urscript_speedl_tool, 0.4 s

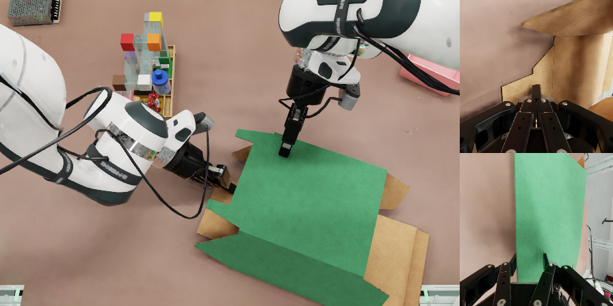R 127 727 327, -22 77 -59, -27 -63 -72, 50. L 10 818 263, 73 64 -26, 60 -77 -21, 0. Camera 834, 1 92 40, 100 -1 0

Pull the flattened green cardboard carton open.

speedl(in_tool([0.001, 0.011, 0.004, 0.00, 0.00, 0.00]), a=5) # right
rq_move(110) # right
speedl(in_tool([0.000, 0.000, 0.000, 0.00, 0.00, 0.00]), a=5) # left
rq_move(254) # left
